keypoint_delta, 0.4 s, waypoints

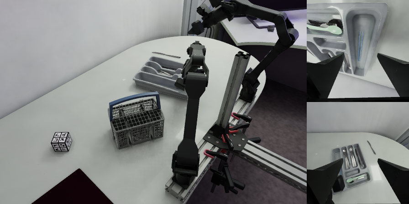R 213 474 1098, -59 65 48, 64 1 77, 86. L 145 695 949, -28 90 33, -40 20 -90, 81. Camera 788, 0 66 75, 100 0 0

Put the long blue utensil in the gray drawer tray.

R500500500500500500500500500 L497482480500503514504486519
